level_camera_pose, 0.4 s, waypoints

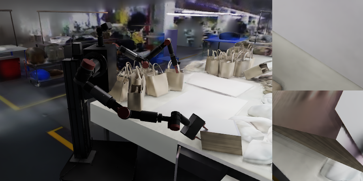R 424 701 1114, 69 64 33, 57 -77 28, 69. L 388 482 1873, 31 95 -5, -12 -2 -99, 70. Camera 821, 0 34 94, 100 0 0
R606675529569564533557423528069 L597621718531595495488498401070

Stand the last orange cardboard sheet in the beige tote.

R598676530568565534559424528070 L597621718531595494488498401070
